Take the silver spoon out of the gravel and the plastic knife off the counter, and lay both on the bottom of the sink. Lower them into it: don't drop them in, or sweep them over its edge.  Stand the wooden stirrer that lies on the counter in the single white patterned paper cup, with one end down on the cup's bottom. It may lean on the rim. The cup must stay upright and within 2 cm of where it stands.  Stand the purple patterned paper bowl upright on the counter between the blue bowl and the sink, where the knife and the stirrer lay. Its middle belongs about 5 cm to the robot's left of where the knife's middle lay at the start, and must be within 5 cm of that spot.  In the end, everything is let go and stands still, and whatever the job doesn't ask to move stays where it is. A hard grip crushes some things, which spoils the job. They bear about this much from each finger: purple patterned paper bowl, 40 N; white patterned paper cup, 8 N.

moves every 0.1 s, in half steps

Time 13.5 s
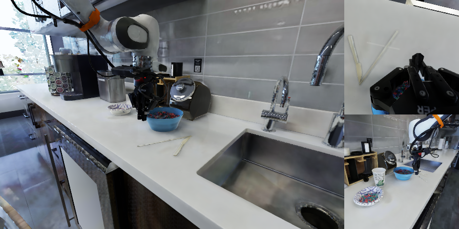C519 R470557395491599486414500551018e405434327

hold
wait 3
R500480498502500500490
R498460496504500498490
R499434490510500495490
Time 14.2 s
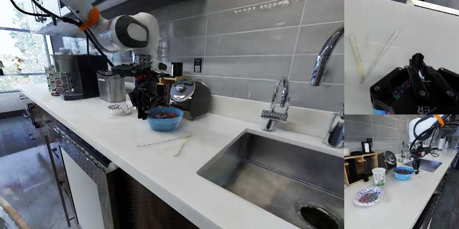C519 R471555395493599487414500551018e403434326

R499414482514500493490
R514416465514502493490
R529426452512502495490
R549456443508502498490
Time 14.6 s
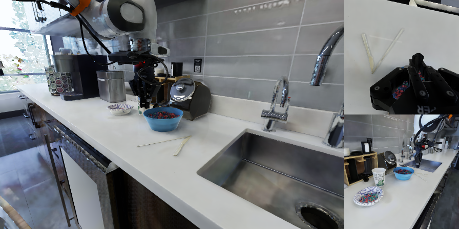C519 R475544392498600494415502553018e398432319

R563482442504502502490
R571504446502502502490
R577516454
R584520461502500502490
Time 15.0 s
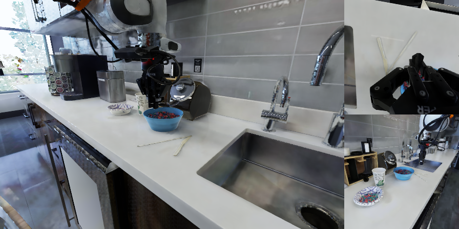C519 R484542383499600496417501555018e398432316

R590522467502502500490
R596524470
R599524472504502502490
R599524472
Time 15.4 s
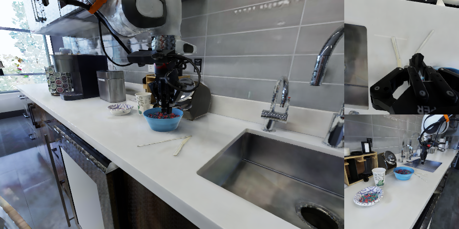C519 R495545377500600497418502557018e402433318

R599524472504502502490
R599522474506502502490
R597524476506502502490
R597524478506502502490
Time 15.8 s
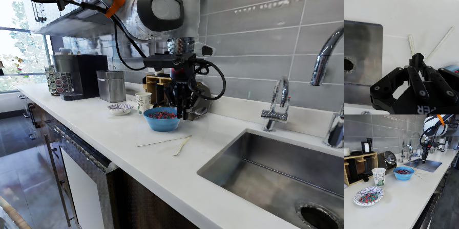C519 R509547369502600497419503559018e410435321

R599524478506504504490
R599524478508504504490
R601526476508504502490
R601526474508502502490
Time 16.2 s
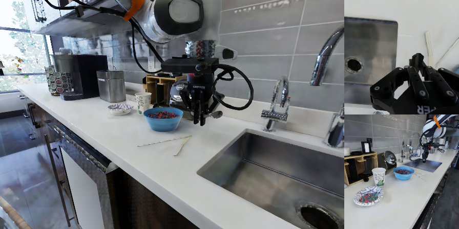C519 R521549362502600499421503562018e417438324

R601526474506502502490
R603526476506502502490
R603528476506502502490
R603530476508502502490
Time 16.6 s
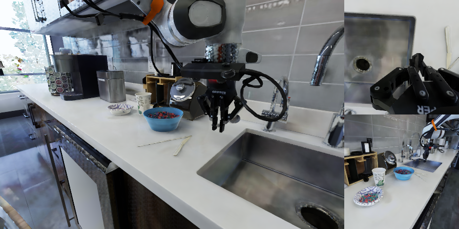C519 R534552356504600500423503564018e425442327

R601534476508502502490
R599542476508502502490
R595548479508502502490
R589560481508502502490
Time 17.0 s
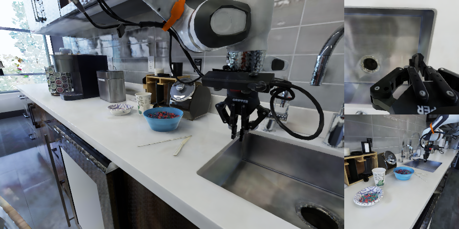C519 R546556350505600502425502566018e433447328

R585570483508502502490
R578582490506500500490
R572590494506500500490
R558598503506498500490
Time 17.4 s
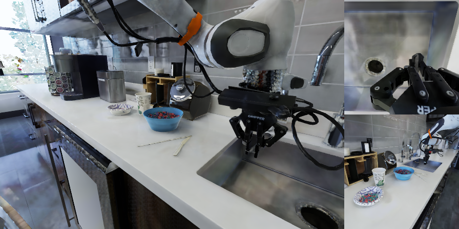C519 R554566345505600502426502568018e442455329

R550602507508498502490
R539604510508496502490
R533604510508496502490
R525606513508496500490
